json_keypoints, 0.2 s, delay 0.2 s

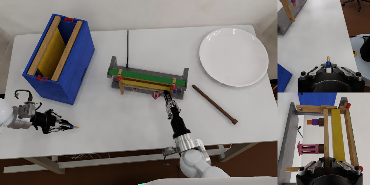R 533 -84 137, 95 29 7, -8 2 100, 14. L 417 291 56, 1 -62 -78, -100 -1 -1, 13. Camera 108 26 1081, 40 -1 -91, -2 -100 0
{"right": {"points": [418.8, -119.1, 128.3, 534.7, -84.7, 119.9, 532.0, -84.2, 153.8]}, "left": {"points": [415.1, 365.4, 149.8, 400.2, 290.9, 55.4, 433.5, 291.1, 55.8]}}

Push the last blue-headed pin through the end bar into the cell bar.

{"right": {"points": [418.8, -119.1, 128.3, 534.1, -84.6, 126.9, 532.5, -84.3, 146.8]}, "left": {"points": [442.5, 318.2, 174.2, 432.5, 247.4, 77.2, 452.4, 246.2, 78.1]}}
